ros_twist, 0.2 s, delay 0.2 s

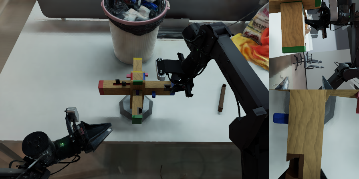R 432 -106 142, -2 35 -94, 100 7 0, 32. L 253 96 158, 52 -86 0, -5 -3 100, 38. Camera -2 12 716, 58 2 -81, 6 -100 2

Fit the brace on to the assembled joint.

right_twist: {linear: {x: -0.002, y: -0.005, z: 0.008}, angular: {x: 0.00, y: 0.00, z: -0.02}}
right_gripper: {position: 0.059}
left_twist: {linear: {x: -0.066, y: -0.089, z: 0.014}, angular: {x: 0.34, y: -0.60, z: -0.14}}
left_gripper: {position: 0.030}
